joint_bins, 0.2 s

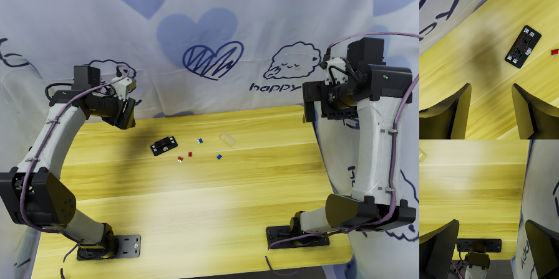R joints -10 86 110 -87 -5 -11, 278 -350 298, 46 0 -89, 3 -100 1, 87. L joints -3 95 86 -50 20 25, 385 242 173, 45 -37 -81, -57 -82 5, 53. Camera -82 -22 870, 47 -2 -88, -5 -100 -1

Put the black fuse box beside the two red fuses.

128 128 128 128 128 128 255 115 136 100 168 147 145 152
